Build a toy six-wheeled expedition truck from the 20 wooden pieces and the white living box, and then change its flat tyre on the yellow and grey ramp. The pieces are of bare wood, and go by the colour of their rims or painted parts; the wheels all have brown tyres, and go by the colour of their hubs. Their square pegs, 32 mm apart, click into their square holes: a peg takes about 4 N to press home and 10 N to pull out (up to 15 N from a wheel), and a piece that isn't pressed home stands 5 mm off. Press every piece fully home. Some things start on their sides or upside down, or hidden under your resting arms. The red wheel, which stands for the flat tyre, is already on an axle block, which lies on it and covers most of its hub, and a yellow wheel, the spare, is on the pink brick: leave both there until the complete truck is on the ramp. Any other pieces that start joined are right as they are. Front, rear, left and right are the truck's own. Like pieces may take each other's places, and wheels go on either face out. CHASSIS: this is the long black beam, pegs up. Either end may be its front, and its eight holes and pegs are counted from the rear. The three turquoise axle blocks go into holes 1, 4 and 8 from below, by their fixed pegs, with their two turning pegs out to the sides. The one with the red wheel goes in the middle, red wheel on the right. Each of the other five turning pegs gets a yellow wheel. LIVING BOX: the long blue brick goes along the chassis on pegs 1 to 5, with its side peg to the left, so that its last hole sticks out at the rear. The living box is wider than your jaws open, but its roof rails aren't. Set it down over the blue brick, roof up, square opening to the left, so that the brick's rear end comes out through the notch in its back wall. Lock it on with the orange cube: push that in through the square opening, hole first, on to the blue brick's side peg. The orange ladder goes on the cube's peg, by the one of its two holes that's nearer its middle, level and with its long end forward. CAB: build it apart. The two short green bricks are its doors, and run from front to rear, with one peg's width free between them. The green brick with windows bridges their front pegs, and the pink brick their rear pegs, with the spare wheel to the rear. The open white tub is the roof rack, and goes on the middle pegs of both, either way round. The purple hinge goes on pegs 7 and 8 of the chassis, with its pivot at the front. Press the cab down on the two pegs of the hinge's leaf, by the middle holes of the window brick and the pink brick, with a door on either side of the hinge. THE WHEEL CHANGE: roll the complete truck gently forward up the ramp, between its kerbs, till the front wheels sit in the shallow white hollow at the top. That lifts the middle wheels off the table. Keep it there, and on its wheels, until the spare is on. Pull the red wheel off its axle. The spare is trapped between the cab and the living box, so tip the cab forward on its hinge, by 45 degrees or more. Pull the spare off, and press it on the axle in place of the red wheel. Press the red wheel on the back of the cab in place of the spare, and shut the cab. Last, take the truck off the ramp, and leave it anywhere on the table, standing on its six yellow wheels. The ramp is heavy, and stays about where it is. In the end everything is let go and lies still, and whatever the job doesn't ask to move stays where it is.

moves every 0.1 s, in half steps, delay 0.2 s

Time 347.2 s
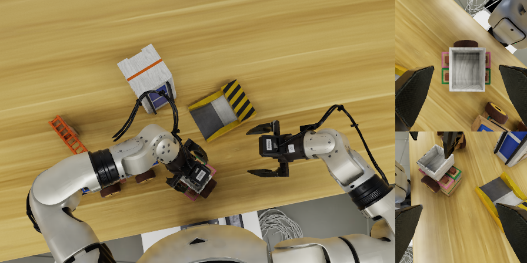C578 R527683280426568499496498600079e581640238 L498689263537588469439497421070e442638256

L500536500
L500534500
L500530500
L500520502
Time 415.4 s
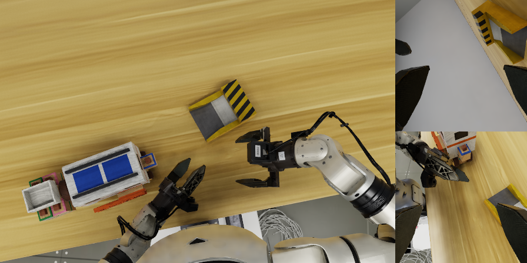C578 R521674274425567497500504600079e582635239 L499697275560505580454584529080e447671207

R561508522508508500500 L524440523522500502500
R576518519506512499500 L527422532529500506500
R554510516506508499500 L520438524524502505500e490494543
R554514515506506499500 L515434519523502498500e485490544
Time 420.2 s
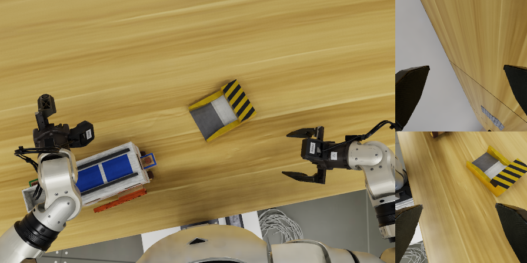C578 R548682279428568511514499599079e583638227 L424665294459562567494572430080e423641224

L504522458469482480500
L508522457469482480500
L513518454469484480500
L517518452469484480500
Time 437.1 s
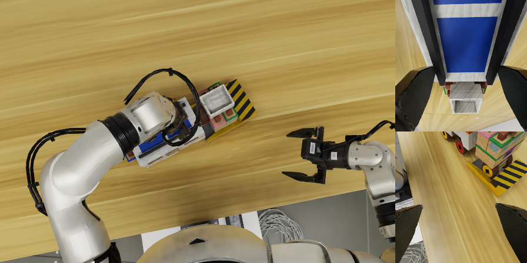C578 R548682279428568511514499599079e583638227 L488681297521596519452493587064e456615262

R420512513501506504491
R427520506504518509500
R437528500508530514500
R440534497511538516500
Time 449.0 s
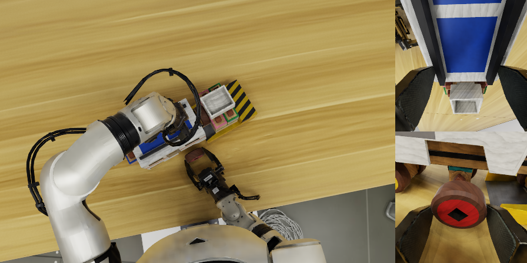C578 R499717283444522580578482560052e545675223 L488681297521596518452494587064e456615262

R522494510 L496504501
R521496508 L496504499
R519496508 L496504497
R522496510 L496504499
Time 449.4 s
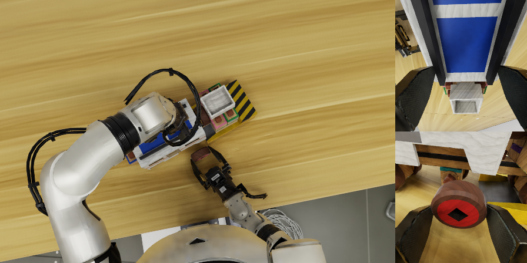C578 R502716283443521579578483561052e548675222 L488681297521596518452494587064e456615262

R521496508 L496504499
R523496508 L496504499
R521496508 L496504499
R517496507 L496504499
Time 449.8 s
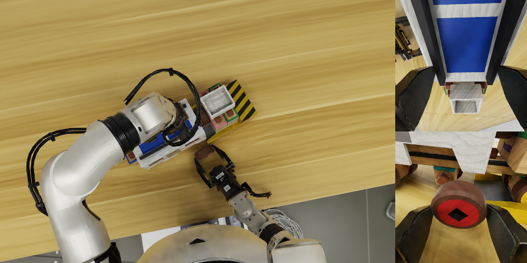C578 R505716284443521579578483561052e549674222 L488681297521596518452494587064e456615262

R511498506 L496504499
R507498505 L496504499
R507498505 L496504501
R507498503 L496504501
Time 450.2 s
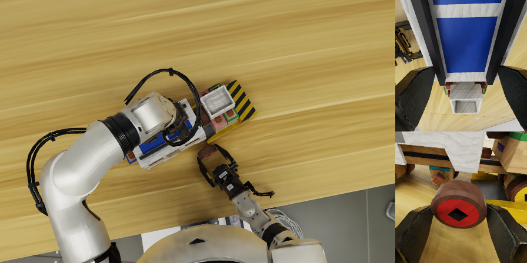C578 R506715285443521579578483561052e550674222 L488681297521596518452494587064e456615262

R507498503 L496504499
R506500503 L496504497
L496504499
L496504501
L496504499
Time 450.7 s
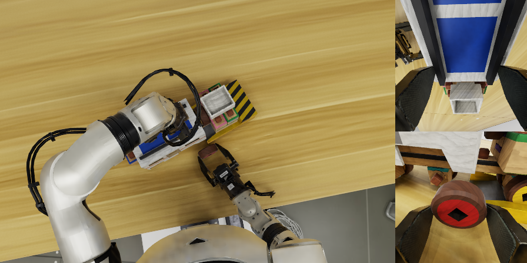C578 R507715285443521580578483560052e551674222 L488681297521596518452494587064e456615262

L496504497
L496504499
L496504501
R525488488 L496504501
R549474479 L496504499
R562460475 L496504497
R537466487 L496504497
R534468492491498496490 L496504499
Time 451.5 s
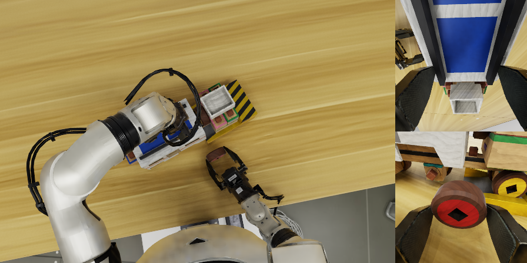C578 R513713282444522580578483560052e555671218 L488681297521596518452494587064e456615262

R541472489478498488490 L496504501
R538476491469498480490 L496504501
R523480498467496479490 L496504499
R516488499464496477490 L496504497
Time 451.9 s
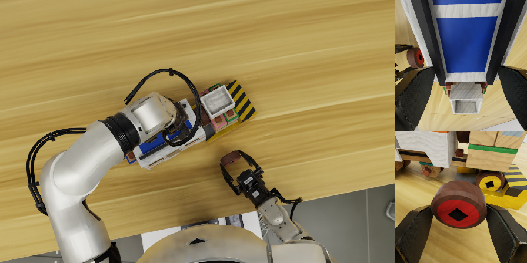C578 R522708279444533576576484563052e565664214 L488681297521596518452494587064e456615262

R519494498462498476490 L496504497
R517496497460498474490 L496504499
R517498497460496474490 L496504501
R519498498460496474490 L496504501
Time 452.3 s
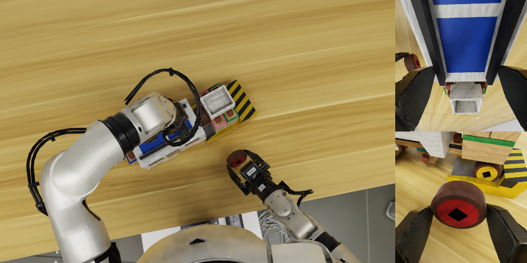C578 R525706279449557564572488568052e572659217 L488681297521596518452494587064e456615262

R523502494461498472490 L496504499
R525504495461498472490 L496504497
R528508493461496472490 L496504499
R532510494459496470490 L496504499
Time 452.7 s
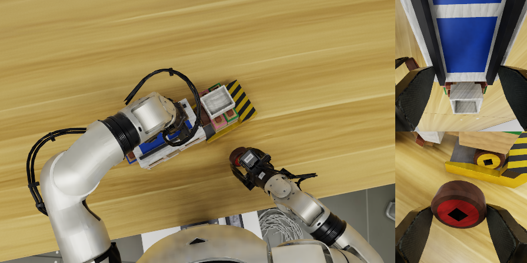C578 R527706280457577547568494573052e573659228 L488681297521596518452494587064e456615262

R532512494459498470490 L496504499
R534516494459498470490 L496504499
R536518495459498470490 L496504499
R537518497459498470490 L496504499
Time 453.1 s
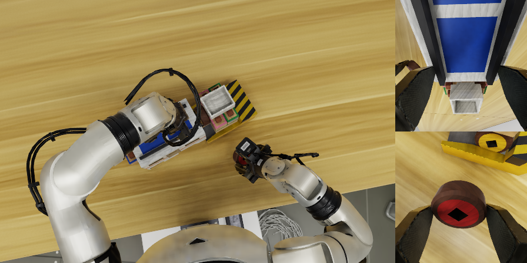C578 R530706280467590529565499576052e570660239 L488681297521596518452494587064e456615262

R534520492457498471490 L496504499
R534522490456498473490 L496504501
R532524490458498474490 L496504501
R538528495459498472490 L496504499
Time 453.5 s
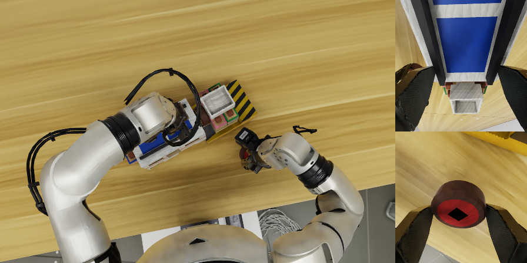C578 R534709281483598507563506577052e566657253 L488681297521596518452494587064e456615262

R543530498461498470490 L496504497
R538534503474500477490 L496504499
R528534501485500485490e476480528 L496504499
R515528505494500491490e482488517 L496504499
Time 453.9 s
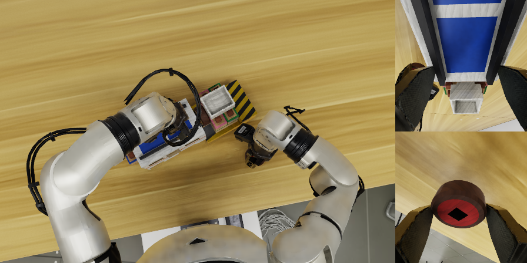C578 R540714280499598480563516576052e560651264 L488681297521596518452494587064e456615262

R509520508 L496504499
R507514507 L496504501
R502510513 L496504501
R502510513 L496504499
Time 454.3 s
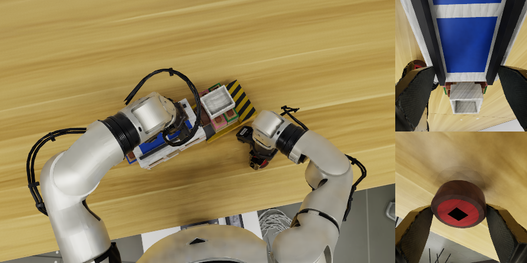C578 R542719279503597476563517576052e557650267 L488681297521596518452494587064e456615262

R501506515 L496504497
R504506513 L496504497
R502508513 L496504499
R502504513e492492509 L496504501
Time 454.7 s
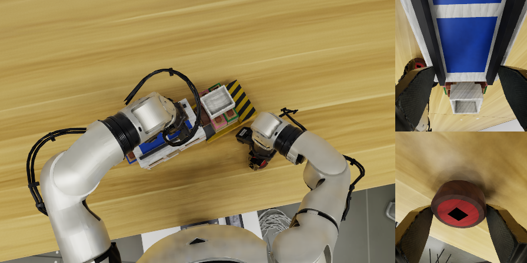C578 R542721279503597476563517576052e556650267 L488682297521596518452494587064e456615262

R502500513e494490509 L496504501
R502498511 L496504499
R504498511 L496504497
R502498511 L496504497
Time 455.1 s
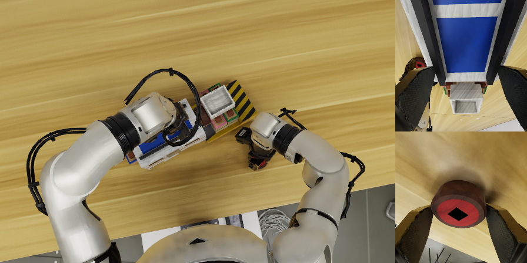C578 R542722279503597476562517576052e556650267 L488682297521596518452494587064e456615262

R502498511 L496504499
R504498513 L496504501
R502498511 L496504501
R502498511 L496504499
R502498511 L496504499
R504498511 L496504499
R504498513 L496504499
R504498511 L496504497
R504498511502502498514 L496504499
R502496511502502498513 L496504499
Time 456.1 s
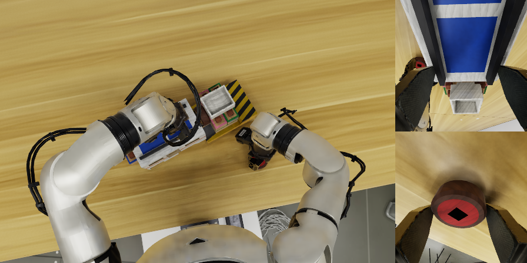C578 R542722279503597476562517576052e556650268 L488682297521596518452494587064e456615262

R504498511502502498511 L496504499
R507500516507500497500 L496504499
R507500516507500497500 L496504499
R507500516507500497500 L496504499
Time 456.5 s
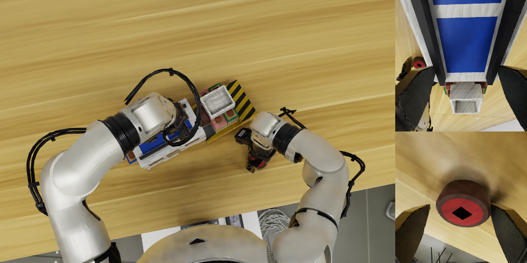C578 R541722278501597474563520575063e556650268 L488682297521596518452494587064e456615262

R509500518507500495500 L496504499
R509500516507500495500 L496504499
R507500516507500497500 L496504499
R507500516507500497500 L496504499
R507500516507502497500 L496504499
R509500518507502497500 L496504499
R507500518507502497500 L496504499
R507500516507500497500 L496504499
R507500516507500497500 L496504499
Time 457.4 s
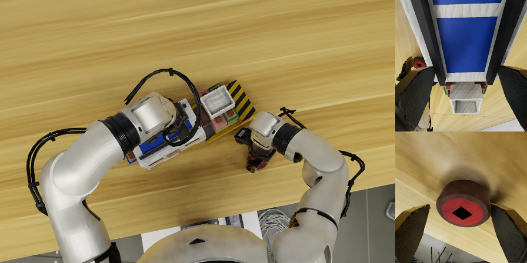C578 R541722278501596474563520575063e556649268 L488682297521596518452494587064e456615262

R507500516507500497500 L496504499
R509500516507500495500 L496504501
R509500516507500497500 L496504501
R509500516507500495500 L496504499
R507500516507500497500 L496504497
R509478518507500495500 L496504499
R510456520507500495500 L496504499
R505436515 L496504499
R499428518506500501500 L496504499
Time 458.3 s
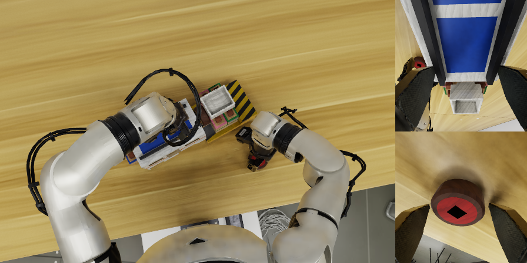C578 R543720279504597476563517576064e557648268 L488682297521596518452494587064e456615262

R506414530507490507500 L496504499
R515400540508480514500e529408508 L496504499
R513398549509470518500 L496504499
R506406544506464520500 L496504499
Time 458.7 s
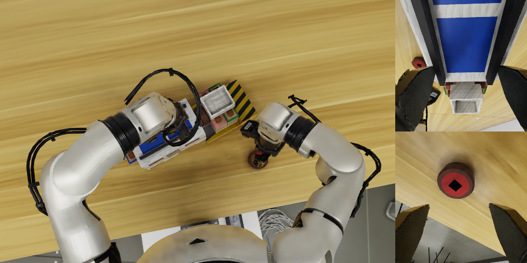C578 R544705284501598479559516579064e561639269 L488682297521596518452494587064e456615262

R487412546506462520500 L496504499
R476410550508462520500 L496504499
R459414553510462520500 L496504499
R451416554512464521500 L496504499
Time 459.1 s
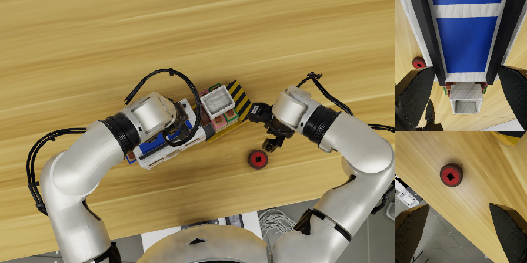C578 R543691290494598480540520589064e563625269 L488682297521596518452494587064e456615262

R438422555512464521500 L496504501
R428426555512464521500 L496504501
R427436551514466521500 L496504499
R430444548514470521500 L496504497
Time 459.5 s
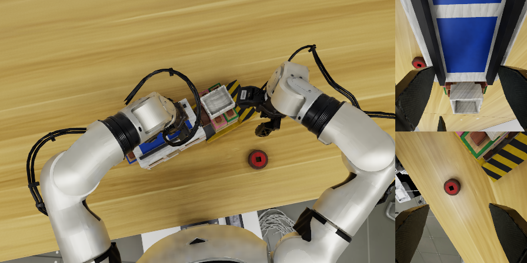C578 R531677298485597480512521597064e559618271 L488682297521596518452494587064e456615262

R446454538513478517500 L496504499
R439458539515476519500 L496504499
R432460538514472523500 L496504499
R424466536515466525500 L496504499
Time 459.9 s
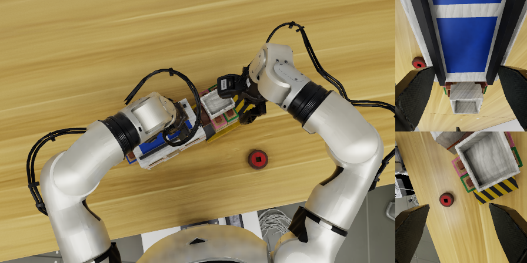C578 R521672303479596480493519598064e553618274 L488682297521596518452494587064e456615262

R432474534515466525500 L496504499
R456480526513478519500 L496504499
R466492520513480519500 L496504499
R469500514512478521500 L496504499
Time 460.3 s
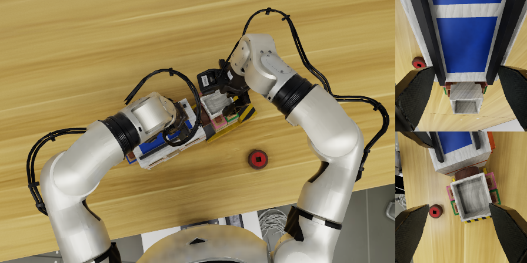C578 R510670306472593479473514595064e548620276 L488682297521596518452494587064e456615262

R471500513511480518500 L496504499
R479498514511484514500 L496504499
R487498514512488512500 L496504501
R490500512510490512500 L496504501
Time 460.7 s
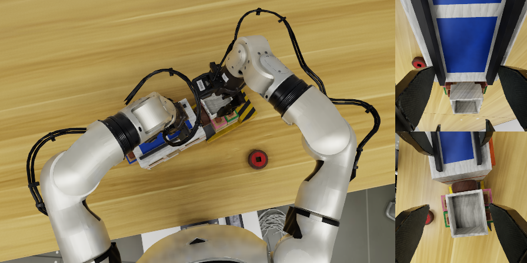C578 R507674306466591476460509591064e547623276 L488682297521596518452494587064e456615262

R490496512510490510500 L496504499
R491496513510492510500e500494500 L496504497
R491496513510492510500 L496504499
R494498509506494509500 L496504499
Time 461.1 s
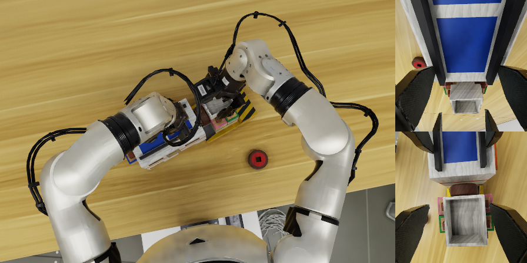C578 R506677305464590475453505588064e548625276 L488682297521596518452494587064e456615262

R493492513507498507500 L496504499
R493488513507500505500 L496504499
R493484513505502505500 L496504499
R495484513506502503500 L496504499
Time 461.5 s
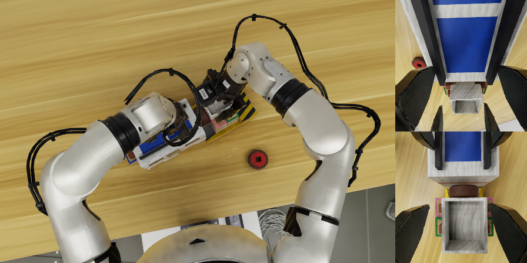C578 R506679305463589475448502586064e548626276 L488682297521596518452494587064e456615262

R495484513506502503500 L496504499
R495484513506502503500 L496504501
R494484511506502503500 L496504499
R494488509 L496504499
